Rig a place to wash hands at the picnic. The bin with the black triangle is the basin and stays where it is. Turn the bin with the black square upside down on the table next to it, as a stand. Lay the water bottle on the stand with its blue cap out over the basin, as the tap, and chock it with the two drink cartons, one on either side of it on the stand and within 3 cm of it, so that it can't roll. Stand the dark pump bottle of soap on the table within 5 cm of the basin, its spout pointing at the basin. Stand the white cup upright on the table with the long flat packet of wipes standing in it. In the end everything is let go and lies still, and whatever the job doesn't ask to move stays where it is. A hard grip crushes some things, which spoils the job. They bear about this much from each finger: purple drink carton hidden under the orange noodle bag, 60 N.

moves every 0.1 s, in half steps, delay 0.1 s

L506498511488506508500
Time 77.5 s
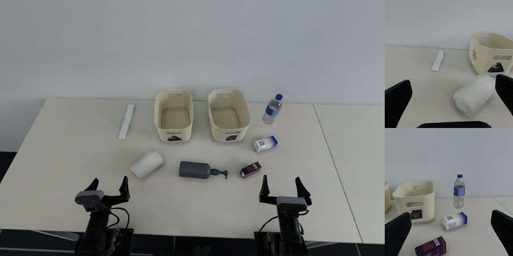C557 R577683317508502600600497492105 L425690317500522598599487503106

L513496520474512516500
L518490531468516521500
L522484538468520525500
L522490543466520526500
L523494544466520526500
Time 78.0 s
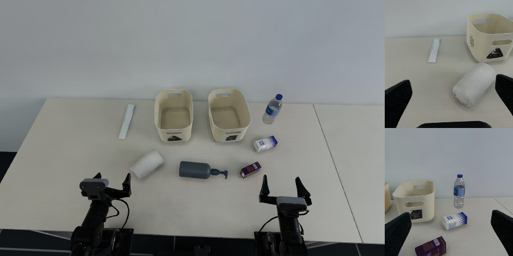C557 R577683317508502600600497492105 L428689323505543590600499494106

L524496546466520526500
L524498546466520526500
L522498547467518528500
L521498545469518527500
L521502545469516527500
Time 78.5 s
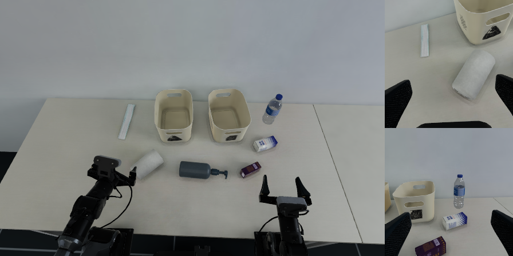C557 R577683317508502600600497492105 L432689332507564576597515479106

L520506544467516528500
L522510543466518529500
L522514543466518529500
L524520542466518529500
L523524540466518529500
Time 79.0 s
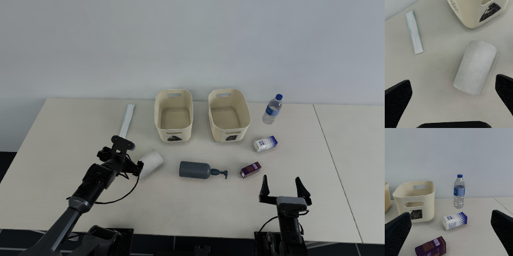C557 R577683317508502600600497492105 L437692341501582557590524463106

L524528537466518531500
L525530535466518531500
L525536532465518532500
L525540530464516530500
L524546526464516530500
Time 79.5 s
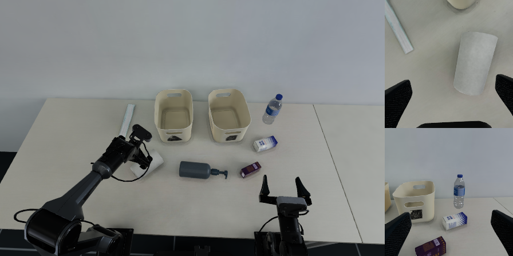C557 R577683317508502600600497492105 L442699349489593535579530446106

L522546520467514528500
L516536514475512522500
L511530508481508516500
L507526505486506512500
L506526503488504511500
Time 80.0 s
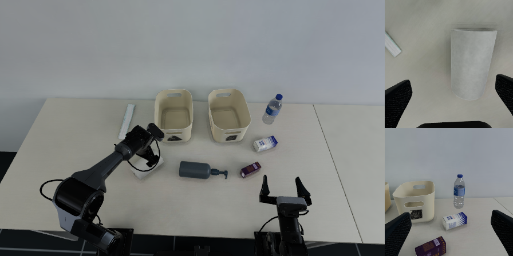C557 R577683317508502600600497492105 L445706352479595521571530436106

L505522502489504510500
L504518500489502510500
L503516501491502509500
L504516503491502509500
L504516503493502508500
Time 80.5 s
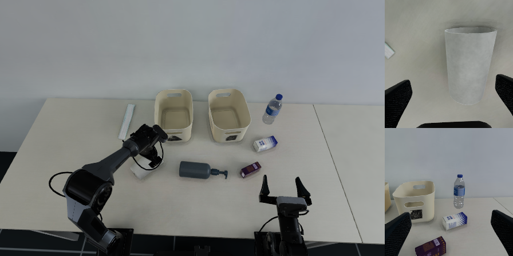C557 R577683317508502600600497492105 L447711352474595514568529433106

L503510501495502507500
L500504500
hold
hold
hold
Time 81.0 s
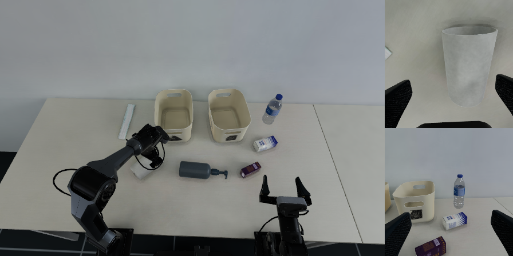C557 R577683317508502600600497492105 L447713353472595512567529431106

L503528496492500506500
L503554492489500510500
L502556490489500510500
L501554493492498506500
L502548495
L503546496
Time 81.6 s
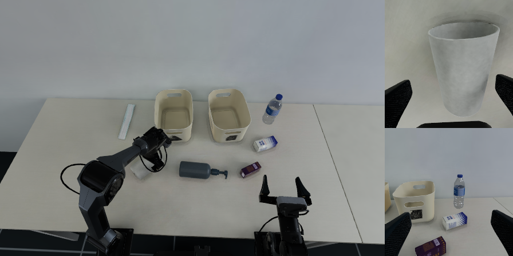C557 R577683317508502600600497492105 L447721351466594506565528430106

L501538497
L501532497
L501528497
L501526497
L501526497
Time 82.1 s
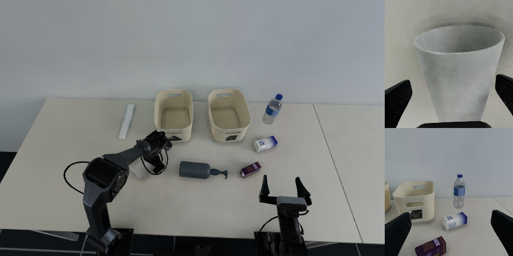C557 R577683317508502600600497492105 L447727351466594506566528430106

L500524496
L500524496
L500520496
L500514496
L500510496
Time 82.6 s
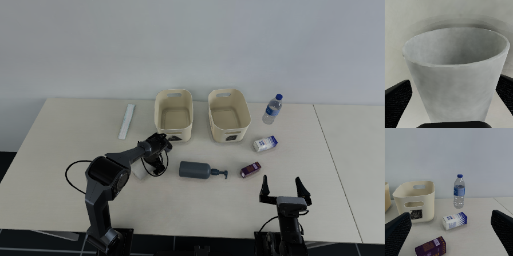C557 R577683317508502600600497492105 L447731351466594506566528430106

L500508496498500501460
L500506496498500501460
L501506497500502500460
L502504499500502500460
L501504497500500500460
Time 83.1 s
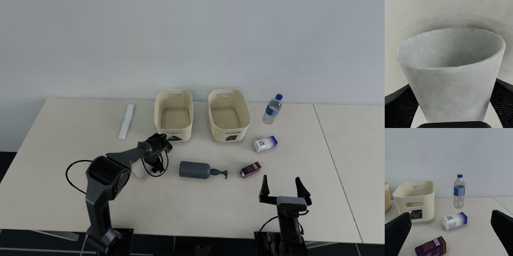C557 R577683317508502600600497492105 L447731351466594506565528430078

L501504497500500500460
L501504497
L501504497
hold
hold
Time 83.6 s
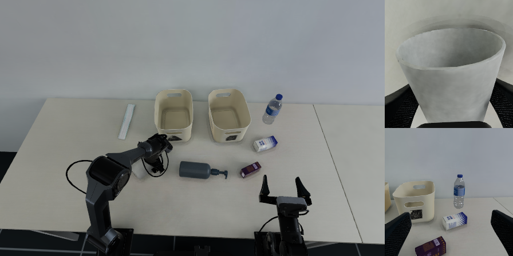C557 R577683317508502600600497492105 L447731351465594506565529430079

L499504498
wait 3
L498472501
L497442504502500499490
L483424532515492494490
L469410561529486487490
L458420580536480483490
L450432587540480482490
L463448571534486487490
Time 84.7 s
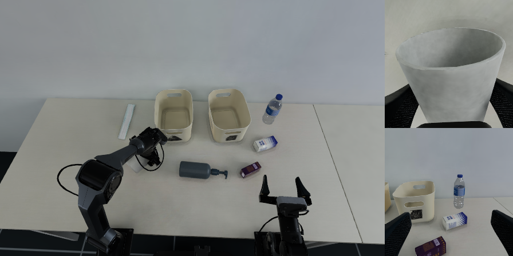C557 R577683317508502600600497492105 L441721359471594515572532439079

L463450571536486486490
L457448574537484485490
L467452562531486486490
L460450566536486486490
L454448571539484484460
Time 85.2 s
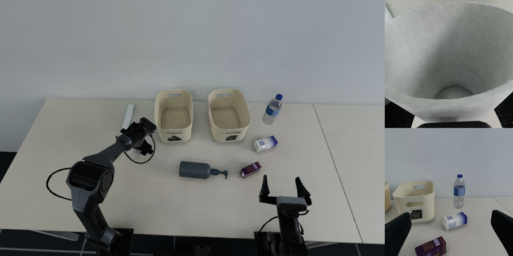C557 R577683317508502600600497492105 L434718369476593528580535451076

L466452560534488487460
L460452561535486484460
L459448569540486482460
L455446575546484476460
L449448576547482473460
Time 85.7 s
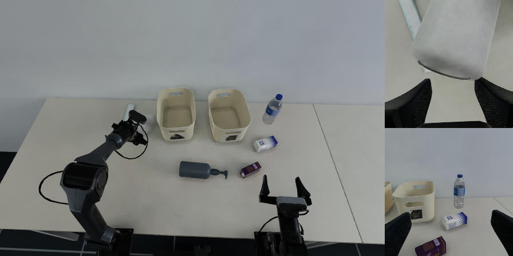C557 R577683317508502600600497492105 L427714380481588544587536466044

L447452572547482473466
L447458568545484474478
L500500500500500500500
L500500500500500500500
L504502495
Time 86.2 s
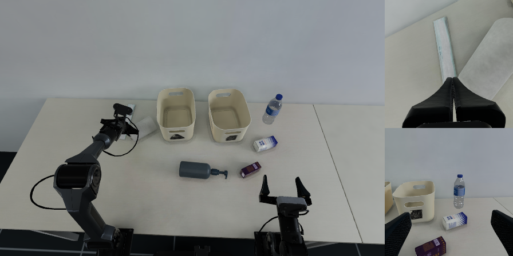C557 R577683317508502600600497492105 L419710390487578561593531481000

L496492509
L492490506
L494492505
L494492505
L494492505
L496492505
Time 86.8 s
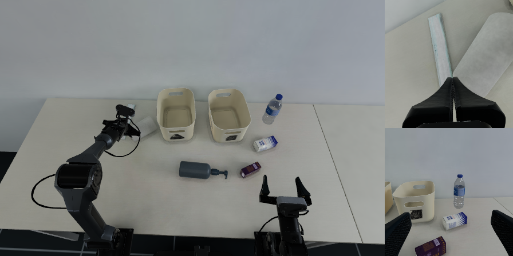C557 R577683317508502600600497492105 L420710389487579560593531479000

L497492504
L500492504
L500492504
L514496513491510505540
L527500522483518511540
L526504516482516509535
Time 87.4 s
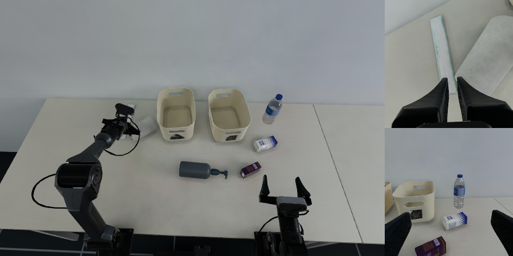C557 R577683317508502600600497492105 L420709392487579559592532477031

L529514508478520509540
L530516505473522509539
L525514505477520507524
L526514502477522507530
L523514501476522506524
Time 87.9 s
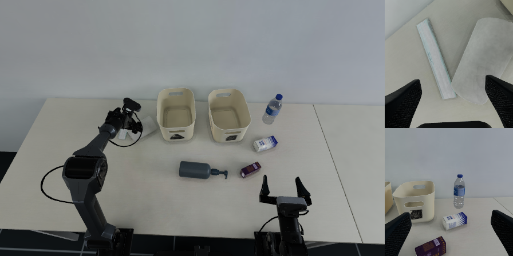C557 R577683317508502600600497492105 L424710395489585551586533462086

L521512501478522505512
L520512499473526505500
L517514498471530506500
L513514495469534505500
L511516490469538505500
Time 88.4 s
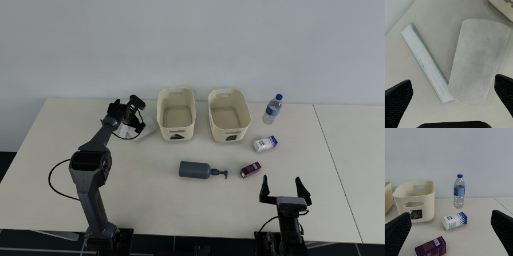C557 R577683317508502600600497492105 L427711397494592540577530444104

L506514486468538503500
L502514481468538503500
L502512483476526501500
L503508485485514501500
L504506487491504500500
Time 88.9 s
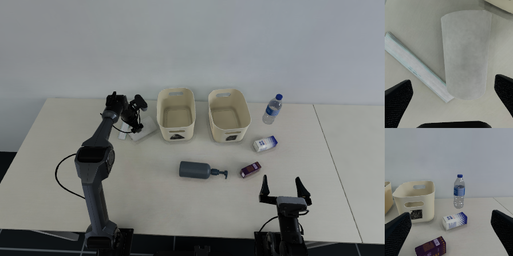C557 R577683317508502600600497492105 L428713397499597524561520423104

L503504489493502499500
L504504491
L504504491
L505504493
L504502495
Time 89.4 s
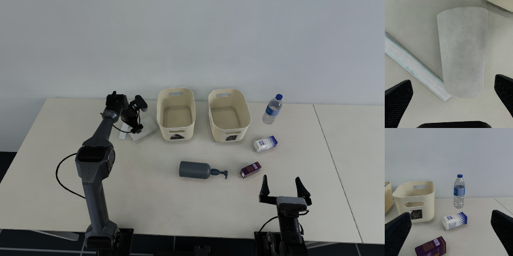C557 R577683317508502600600497492105 L428713396499598522561518422104

L504502498
L500500500
hold
L502530499495500503500
L504556498489502506500
L502558499488500506500
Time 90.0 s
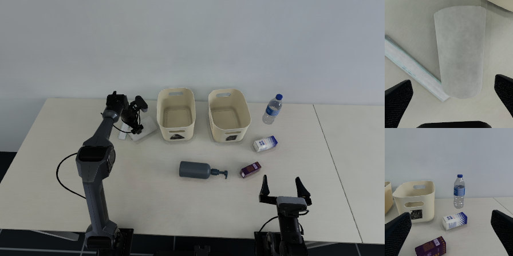C557 R577683317508502600600497492105 L428715395499598520560516422104

L502556499492502506500
L501544502496500505500
L499540503497500504500
L499536503
L499532503
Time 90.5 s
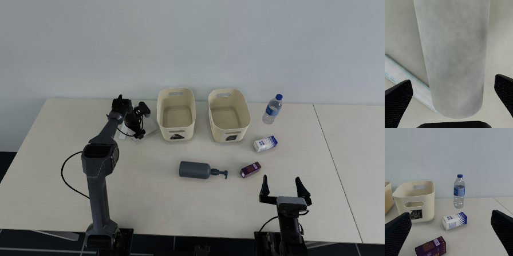C557 R577683317508502600600497492105 L428725395498599514559512420104

L498528501
L498524501
L498524501
L500524500500500504500
L500524500
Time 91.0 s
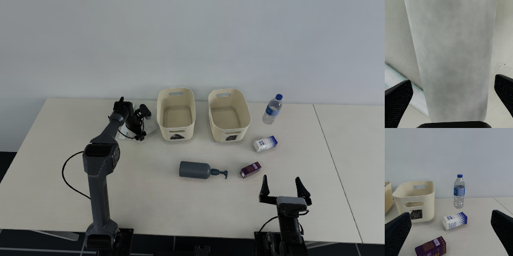C557 R577683317508502600600497492105 L428730395498599513559512421104

L500522500
L499516498
L499510498
L498506501501500502460
L498506501501500502460
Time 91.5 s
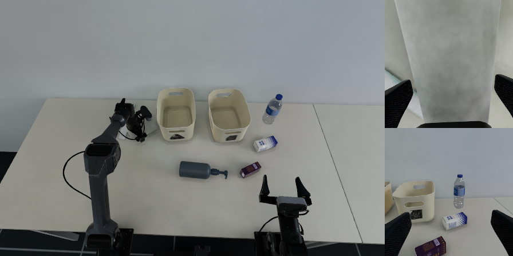C557 R577683317508502600600497492105 L428732395497599513559512420097

L498504501502500504460
L498504501501500502460
L500504500501498502460
L499504498498498501460
L499504498
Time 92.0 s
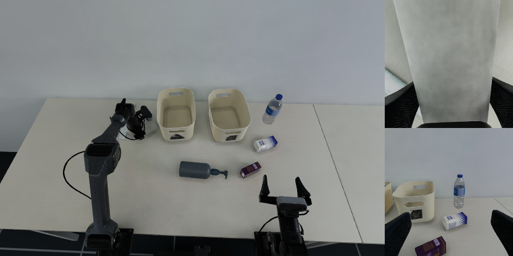C557 R577683317508502600600497492105 L428732395497599514559513421077

L499504498
L499504498
L499504498
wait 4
L498470501503500501490
L497438506506498499490
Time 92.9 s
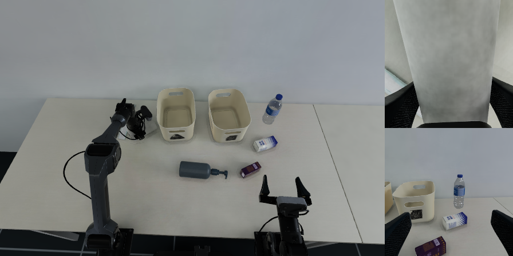C557 R577683317508502600600497492105 L428732395496599514560513421077

L484424531521492498490
L473412557538484499490
L465408581551480498490
L456412590557476497490
L451422588556476496490
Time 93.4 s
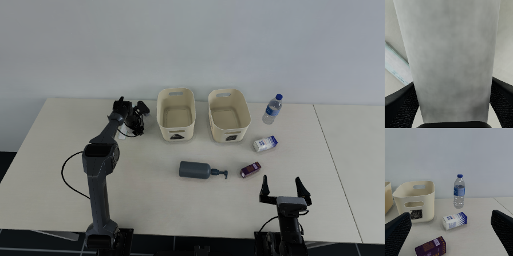C557 R577683317508502600600497492105 L424726402494596527567524429077

L451426584556476496490
L449426580558476495490
L448424579558476495490
L445422576559478492490
L441420573558478490490
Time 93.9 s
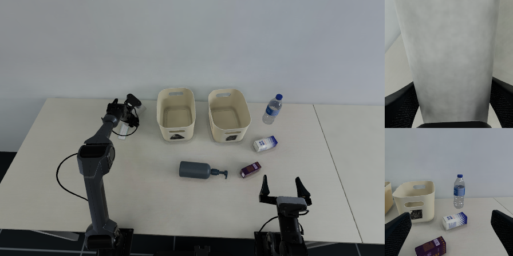C557 R577683317508502600600497492105 L416723414490586550577538449077

L437426566557476488490
L435432561557476488490
L433444553557476484490
L432456547555478480490
L433464539553480477490
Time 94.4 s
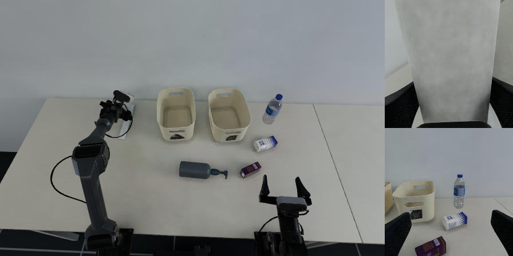C557 R577683317508502600600497492105 L403720424485569571587544476077

L432466535553482477490
L436462529552484475490
L440458524554484474490
L445454520554486474490
L447444519557488475460
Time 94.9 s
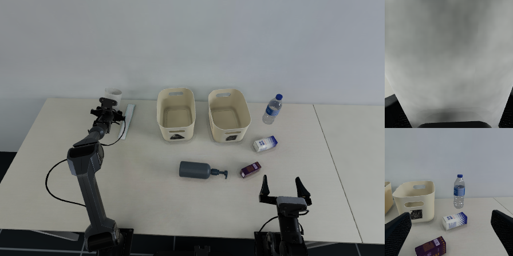C557 R577683317508502600600497492105 L390725427484552584595532498072

L445444511557488475460
L444444504557488475460
L442442496558486477490
L442442492559486479490
L444452488554486483490
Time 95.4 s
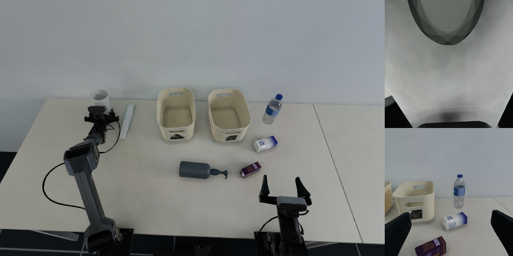C557 R577683317508502600600497492105 L379726427482527595598511515071

L451460487548488489490
L458466488541490492490
L469458491534492496490
L478458498526494498490
L483456502521496501490
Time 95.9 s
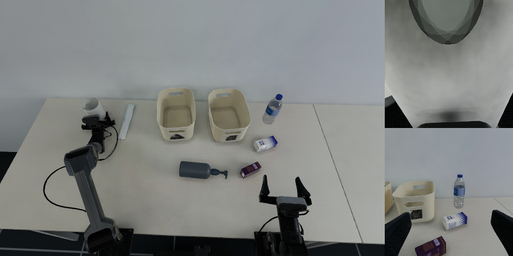C557 R577683317508502600600497492105 L374730424479514597598501521071

L485456506520496503490
L486456507518496504490
L486452507518496504490
L486452507518496504490
L486458507516496505490
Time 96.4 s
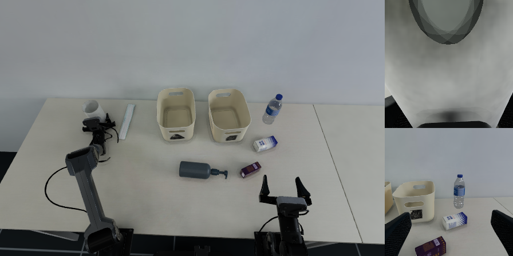C557 R577683317508502600600497492105 L373733424478512597598499522071

L486458507516496505490
L487460505513496504490
L488462504513496503490
L488462504511496503490
L486462503511496503490
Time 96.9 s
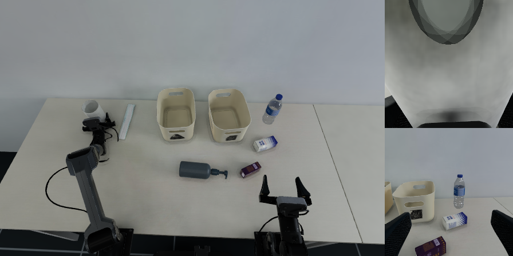C557 R577683317508502600600497492105 L373733424478510597598499522071

L486462503511496503490
L488464504511498503490
L493466504509498504490
L496470505508500503490
L497478504
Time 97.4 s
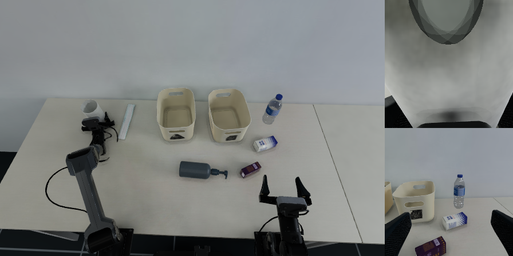C557 R577683317508502600600497492105 L372731424477508597597499523071

L499480503
L499484503
L501488502
L501492502
hold
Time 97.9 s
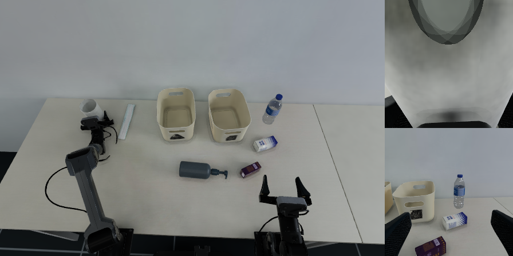C557 R577683317508502600600497492105 L372729425477506597597499524071

hold
hold
hold
L501506502493500499506
L500512504487500497500
L500516504485500497500
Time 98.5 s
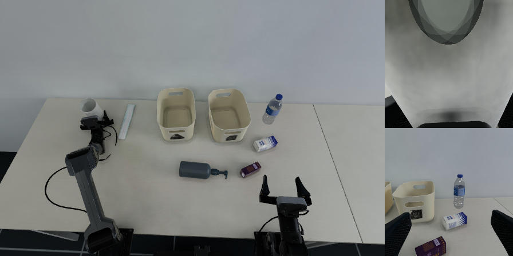C557 R577683317508502600600497492105 L371728425477506597597499523071

L500524504481500494500
L500528504478500493500
L501526502481500494500
L501520502487500496500
L503514501492500497500
